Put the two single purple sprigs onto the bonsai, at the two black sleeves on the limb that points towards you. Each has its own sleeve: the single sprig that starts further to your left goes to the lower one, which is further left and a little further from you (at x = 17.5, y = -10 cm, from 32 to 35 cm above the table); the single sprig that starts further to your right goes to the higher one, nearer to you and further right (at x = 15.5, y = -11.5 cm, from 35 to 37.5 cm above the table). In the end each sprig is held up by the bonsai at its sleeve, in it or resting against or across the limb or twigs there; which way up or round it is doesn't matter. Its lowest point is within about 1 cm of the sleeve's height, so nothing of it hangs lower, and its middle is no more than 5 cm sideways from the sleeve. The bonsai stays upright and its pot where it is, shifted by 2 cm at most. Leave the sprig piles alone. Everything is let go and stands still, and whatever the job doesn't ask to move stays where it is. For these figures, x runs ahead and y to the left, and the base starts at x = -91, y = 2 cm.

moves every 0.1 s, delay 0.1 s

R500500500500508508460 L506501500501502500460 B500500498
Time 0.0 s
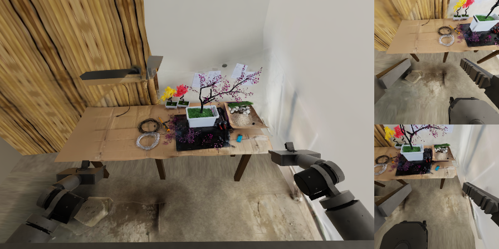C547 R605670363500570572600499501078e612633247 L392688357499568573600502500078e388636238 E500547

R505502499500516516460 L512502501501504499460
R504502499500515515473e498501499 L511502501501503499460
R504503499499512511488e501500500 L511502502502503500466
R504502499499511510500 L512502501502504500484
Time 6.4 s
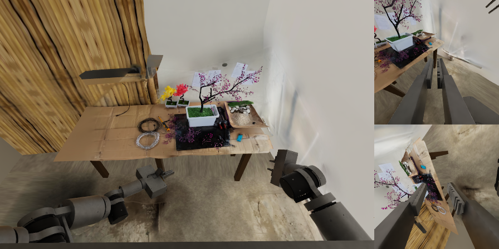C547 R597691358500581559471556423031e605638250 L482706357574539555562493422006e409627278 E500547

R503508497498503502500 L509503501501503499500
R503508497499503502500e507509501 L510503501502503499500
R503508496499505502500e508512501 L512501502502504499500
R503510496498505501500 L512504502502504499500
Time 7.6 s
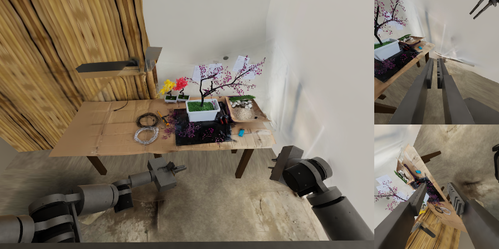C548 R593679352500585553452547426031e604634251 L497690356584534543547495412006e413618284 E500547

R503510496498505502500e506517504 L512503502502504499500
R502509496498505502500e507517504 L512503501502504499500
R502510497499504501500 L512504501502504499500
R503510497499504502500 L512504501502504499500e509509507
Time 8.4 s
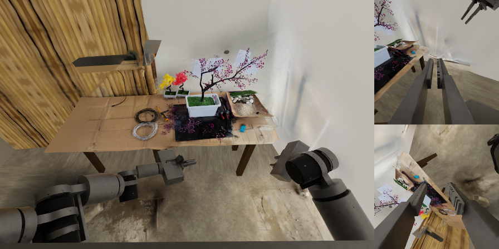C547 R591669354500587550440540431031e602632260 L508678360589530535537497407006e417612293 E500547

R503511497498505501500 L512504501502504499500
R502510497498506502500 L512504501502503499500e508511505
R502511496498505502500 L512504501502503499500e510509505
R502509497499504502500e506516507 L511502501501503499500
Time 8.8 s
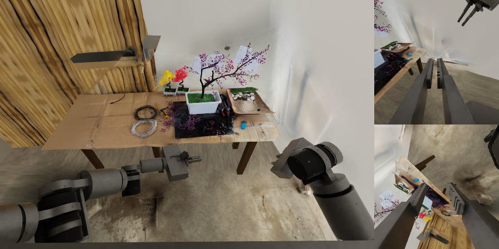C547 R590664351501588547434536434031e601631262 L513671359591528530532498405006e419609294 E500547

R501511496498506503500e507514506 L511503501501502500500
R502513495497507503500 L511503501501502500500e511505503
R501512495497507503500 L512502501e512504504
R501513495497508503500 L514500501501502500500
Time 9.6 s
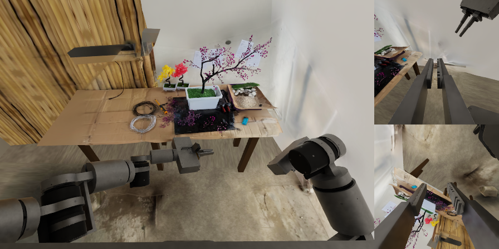C548 R588661345499591542420524445031e601631264 L527660356593526526528499404006e424607292 E500547

R500513495497507503500 L510502500
R500513495497508503500 L509502500
R500513494497510503500e504513505 L510501501
R500516494497510503500e506515506 L511502502
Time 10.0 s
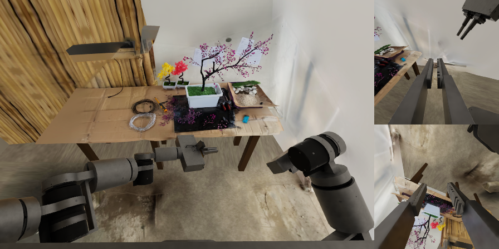C547 R585656347499593538412518455031e597626270 L529651360593527526527499404006e422601297 E500547

R502514496497507502500 L509502501
R501513495497508502500 L506502501
R500513494497510502500 L504500502
R499516494497509502500e505505498 L503501501
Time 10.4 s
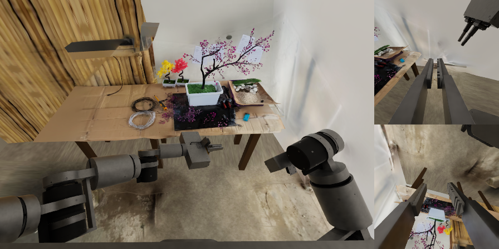C547 R585662344500594534407513466031e598631270 L534652359593527526528499404006e424605296 E500547

R500513495497508502500e509505501 L502500501
R502512495497508502500
R500514494497509502500 L499502502
R499514493497510502500 L499501502
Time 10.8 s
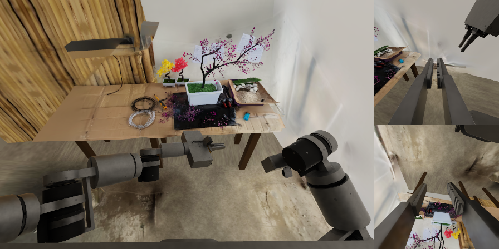C547 R586661338501595530403508478031e601627266 L538647355593527526527499404006e427600294 E500547

R500512495497508502500e507502498 L498501502
R501513495497508502500e510501499
R502514494497509502500
R500514494497510502500
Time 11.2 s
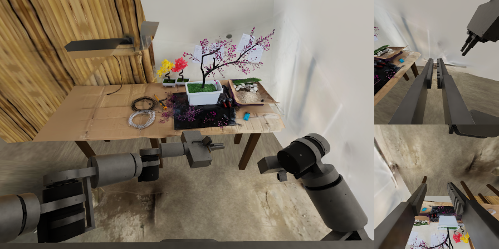C547 R584666336500597526401503490031e601627265 L538647355593527526527499404006e428600294 E500547

R500512495497509502500
R500512495497508502500e508501499
R500514494497509502500e510501499
R501515494497509501500
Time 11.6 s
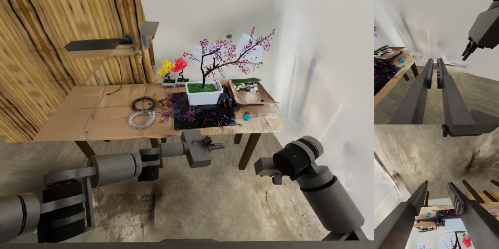C547 R581671333499598522400499503031e600628264 L538647355593527526527499404006e428600294 E500547

R501512495497508501500
R500512495497509501500
R500514494497510501500e505501498
R500514493497510501500e507501499
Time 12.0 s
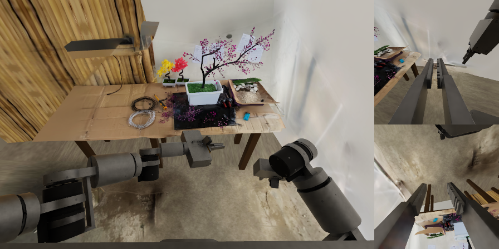C547 R580675331500598518401497516031e599628263 L538647355593527526527499404006e428600294 E500547

R502512494497508500500
R501512495497508500500
R500514494497510501500
R499515494497510501500e504501499
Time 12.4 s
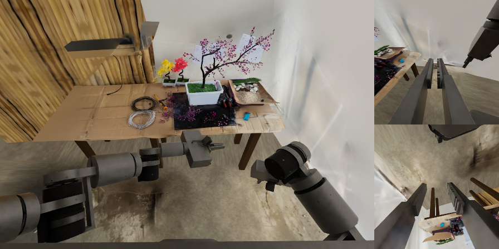C547 R580680329501599514404497529031e600628262 L538647355593527526527499404006e428600294 E500547

R500512495498508500500e508500501
R502511495497508500500
R502512495497509500500
R501512495498508500500
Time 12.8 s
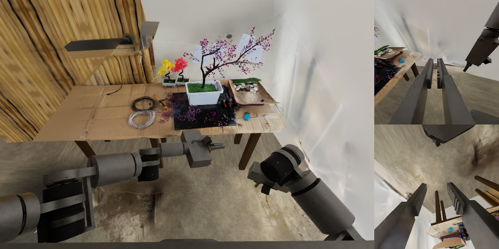C547 R578685327501600510409497541031e600628262 L538647355593527526527499404006e428600294 E500547

R501511495498507500500
R501510496498506500500e508500502
R501509496498506501500e511500504
R503508496498506501500
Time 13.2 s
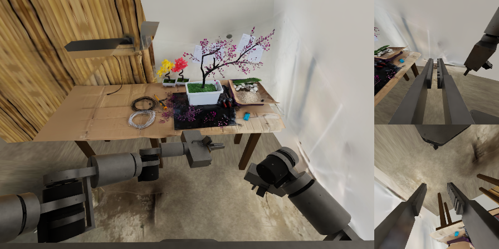C547 R575688325500600507413497550031e599628262 L538647355593527526527499404006e428600294 E500547

R503508497498505500500
R502508497498505500500
R502507497499505500500
R503506497499504500500e509500502
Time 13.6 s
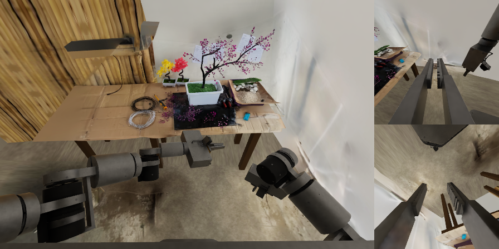C547 R576691324500600505417498556031e600628263 L538647355593527526527499404006e428600294 E500547

R503506497498503500500e510499504
R504506498498503499500
R503505498499503499500
R503505498499503500500
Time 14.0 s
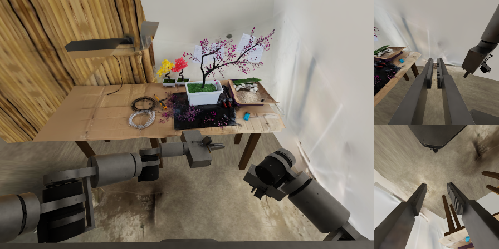C547 R575692323500600503419498559031e601628264 L538647355593527526527499404006e428600294 E500547

R504505499
R504504498500502500500e510500502
R503504498500503500500e511500502
R504505498
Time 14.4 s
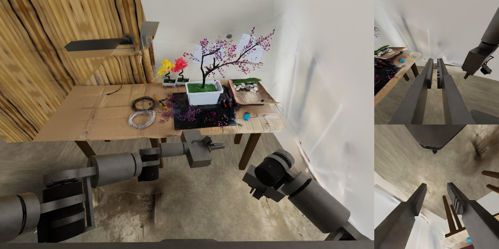C547 R574693323499600502421498561031e602628264 L538647355593527526527499404006e428600294 E500547

R504505498499502499500
R504505498499503499500
R503504498499503500500
R504504499
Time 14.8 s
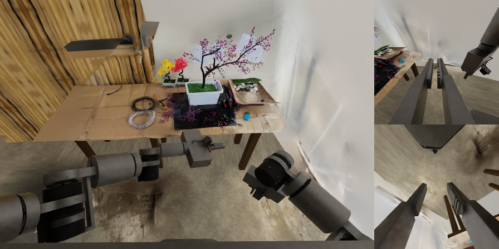C547 R575694322500600502423499563031e603627264 L538647355593527526527499404006e428600294 E500547

R504505499499503500500e507499503
R504505498499503500500e508499503
R504504498
R504504499499502499500
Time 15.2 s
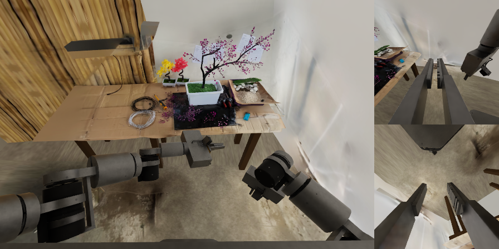C547 R573695322499600501424498565031e604627265 L538647355593527526527499404006e428600294 E500547

R504503499
R504502499
R505502499
R504503499
R503502499
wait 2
B505502499
B509504499
B514505498
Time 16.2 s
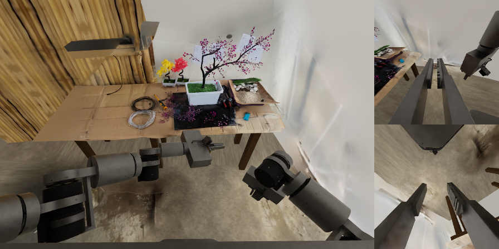C547 R574695322500600500425499566031e604627265 L538647356593527526527499404006e427600294 E500547

B517507498
B518507498
B518508498
B518508498
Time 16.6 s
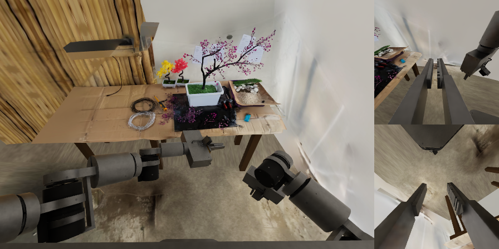C548 R568699323500600500425500566031e598630266 L532651356593527527528499404006e422603294 E500547

B518508498
B518508498
B519507498
B519507498
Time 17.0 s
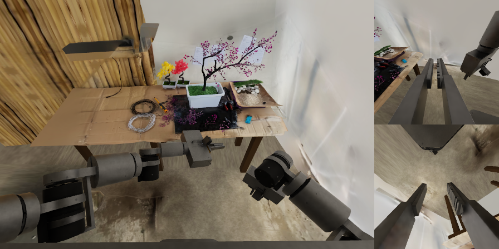C547 R573696324500600500425500566031e602627267 L537647358593527526527499404006e426600296 E500547

B519507498
B518508498
B518508498
B518508498
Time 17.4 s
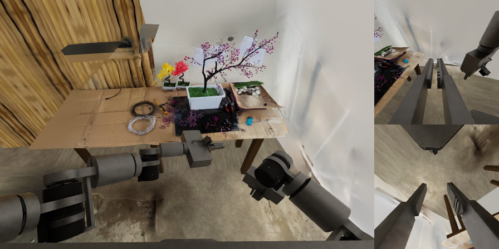C547 R572698325500600500425500566031e602630268 L536650358593527526527499404006e426603296 E500547

B518508498
B518508498
B518508498
B518508498
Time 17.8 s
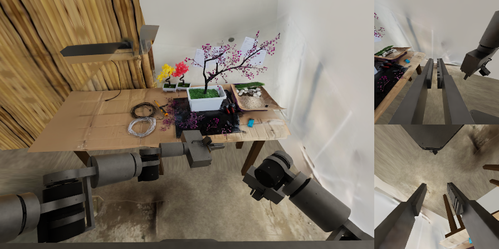C547 R572696324500600500425500566031e602628267 L535648357593527526528499404006e425601295 E500547

B519507498
B519507498
B519507498
B518508498
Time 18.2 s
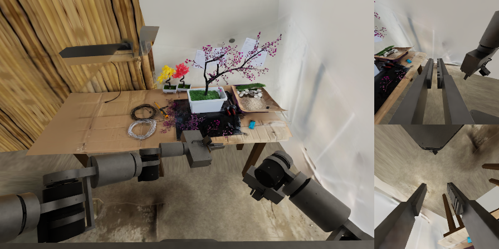C547 R570697324500600500425500566031e599629267 L533649357593527526527499404006e423602296 E500547

B518508497
B518508498
B518508498
B518508498
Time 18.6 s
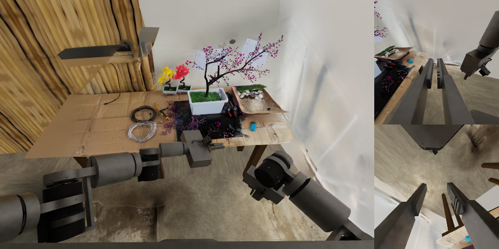C547 R571697325500600500425500566031e600629268 L534649359593527526527499404006e424602297 E500547

B518508498
B518507497
B519507498
B519507498
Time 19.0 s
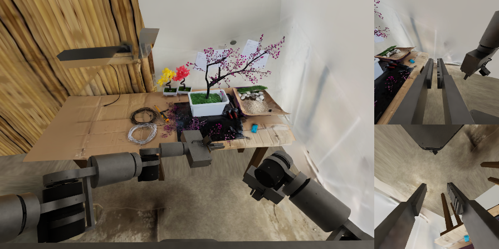C547 R570696326500600500425500567031e599628269 L533648360593527525527499404006e423601299 E500547

B519508498
B518508498
B518508498
B518508498
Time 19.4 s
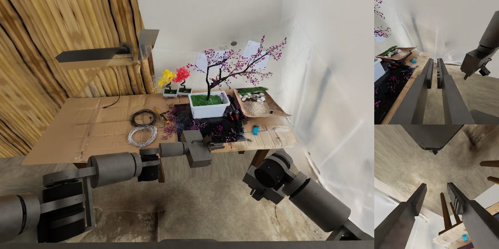C547 R570696325500600500426500567031e599628268 L534648359593527525526499403006e423600299 E500547

B518508498
B518508497
B518508497
B518507498
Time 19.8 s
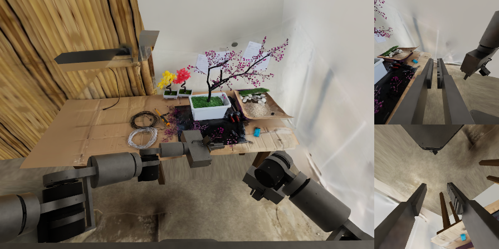C547 R571697327500600500425500566031e601628270 L535648360593527526527499404006e425601298 E500547

B518507498
B519507498
B519508498
B519508498
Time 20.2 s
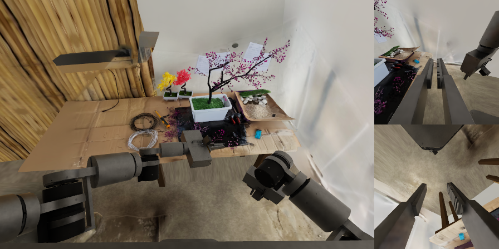C546 R572693324500600500425500566031e601625267 L535645358593527527528499404006e425598295 E500547

B518508498
B518508498
B518508498
B518508498
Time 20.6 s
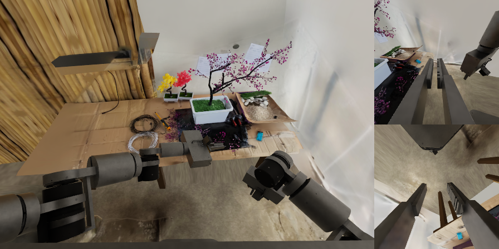C547 R571701324500600500425500566031e600633267 L534653358593527526527499404006e424606297 E500547

B518508498
B518508498
B518507498
B518507497
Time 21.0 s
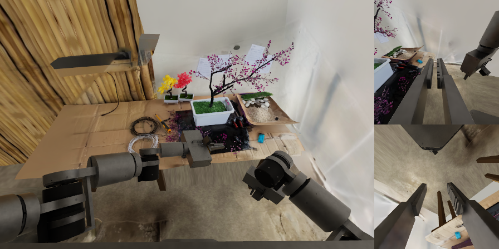C547 R573696325500600500425500566031e602628268 L537648359593527526527499404006e426601298 E500547

B519507498
B519508498
B519508498
B518508498
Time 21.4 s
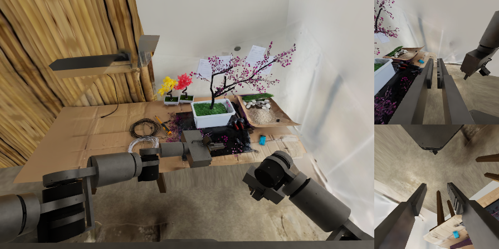C548 R572698320500600500425500566031e602629263 L536649354593527526527499404006e426602292 E500547

B518508498
B518508498
B518508497
B518508498
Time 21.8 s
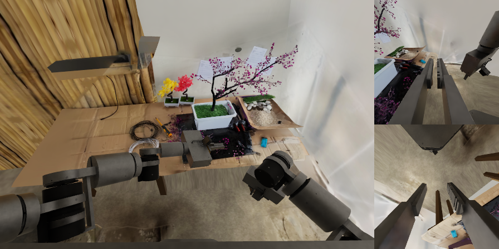C547 R572696323500600500425500566031e602628266 L536648357593527526527499404006e425601295 E500547

B518508498
B518507498
B518507498
B519507498
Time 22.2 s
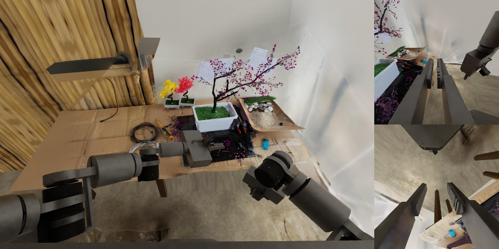C547 R573692324500600500425500566031e602623266 L536644357593527526527499404006e426596296 E500547

B519508498
B519508498
B518508497
B518508497
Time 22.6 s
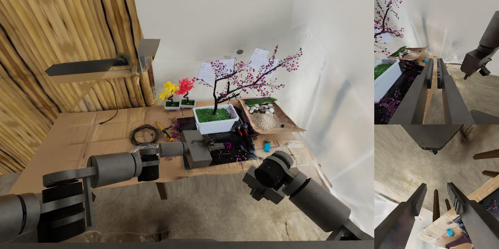C548 R571697323500600500425500566031e601629266 L535649356593527526528499404006e424602294 E500547

B518508498
B518508498
B518508498
B518508498
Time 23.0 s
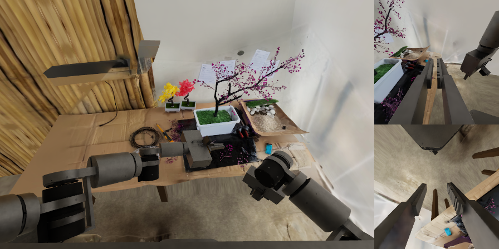C547 R571697323500600500425500566031e600629266 L534649356593527526528499404006e424602294 E500547

B518507498
B518507498
B518507498
B519508498
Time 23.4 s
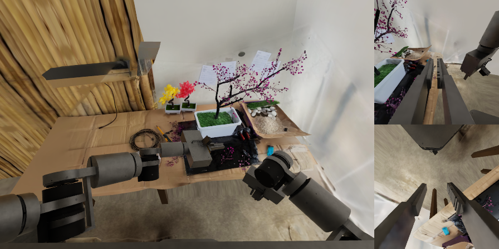C547 R573698323500600500425500566031e602630266 L536650356593527526528499404006e426602294 E500547

B519508498
B519508497
B518508498
B518508498
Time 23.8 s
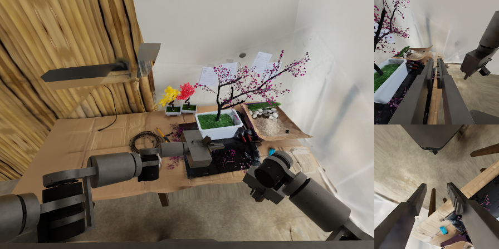C547 R570695324500600500425500566031e599627267 L533647358593527526527499404006e423599297 E500547

B518508498
B518508498
B518508498
B518508498
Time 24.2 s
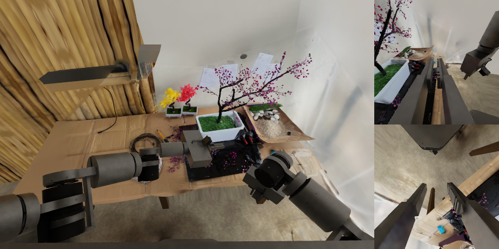C548 R569696324500600500425500566031e599628267 L533648357593527526527499404006e422601296 E500547

B518507498
B518507498
B518507497
B518508498
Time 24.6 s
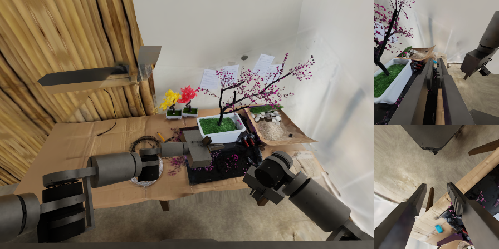C547 R571696324500600500425500566031e600628267 L535648358593527526527499404006e424601297 E500547

B519508498
B519508498
B519508498
B518508498
